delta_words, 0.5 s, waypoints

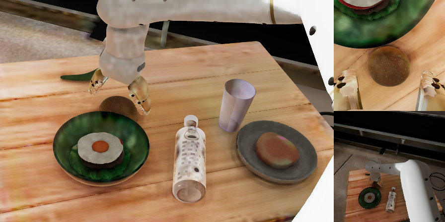R -24 668 752, 0 100 0, -93 0 37, 118. Camera 704, 9 67 74, 99 -13 0

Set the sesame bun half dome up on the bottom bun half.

R down 25 tipaway 0 close 7
